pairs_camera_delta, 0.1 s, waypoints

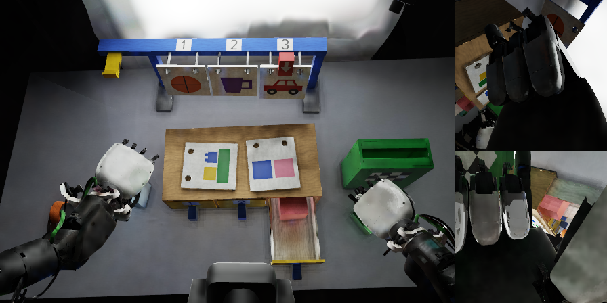R 331 139 775, -1 39 92, 49 80 -34, 81, tips 36 129 71, 40 21 79, 26 76 4, 40 74 -8, 53 73 -26. L -200 75 775, 34 39 86, 36 -89 26, 83, tips 31 -130 73, 33 -21 78, 20 -73 12, 33 -72 -2, 47 -71 -16. Camera 862, -7 -35 -93

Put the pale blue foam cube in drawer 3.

R: position x=+0 y=+1 z=+0 rotation rx=+0.0 ry=+0.1 rz=+0.1 grip=+4 thumb thumb_x=+0 thumb_y=+0 thumb_z=+0 index index_x=+0 index_y=+0 index_z=+0 | L: position x=-14 y=+0 z=+14 rotation rx=-3.1 ry=-0.3 rz=-5.6 grip=+5 thumb thumb_x=+0 thumb_y=+1 thumb_z=+0 index index_x=+0 index_y=+0 index_z=+0
